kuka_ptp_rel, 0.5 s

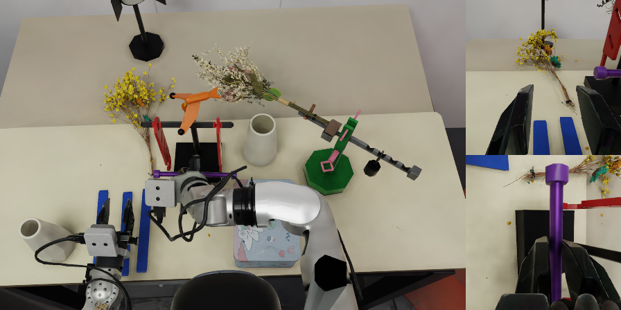R joints -101 -14 80 7 56 61 -8, 345 91 98, 62 30 -72, 77 -5 64, 10. L joints 18 42 1 -30 -38 -3 15, 282 215 113, 100 -5 0, -5 -100 1, 34. Camera -9 -3 864, 46 -2 -89, -5 -100 -1

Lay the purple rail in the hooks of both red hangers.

R: PTP_REL {A1 -0.85, A2 0.28, A3 1.15, A4 1.88, A5 -0.97, A6 -1.55, A7 2.27}
R: GRIP(0.0)
L: GRIP(34.4)
